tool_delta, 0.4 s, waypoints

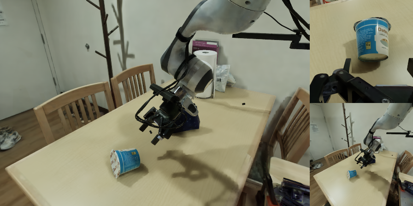R -38 425 554, -66 64 -39, -51 0 86, 87. Camera 538, -1 46 89, 100 2 0

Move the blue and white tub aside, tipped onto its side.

R487500585500500500499
